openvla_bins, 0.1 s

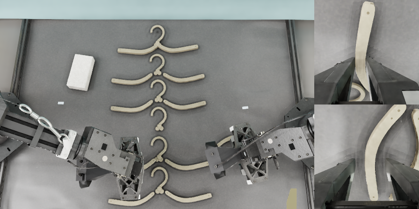R 235 145 794, 1 28 96, -24 -93 28, 33. L -66 180 772, 0 28 96, -4 -96 28, 10. Camera 818, 0 -28 -96

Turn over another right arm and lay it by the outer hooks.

128 128 128 128 128 128 132 128 128 128 128 128 128 0
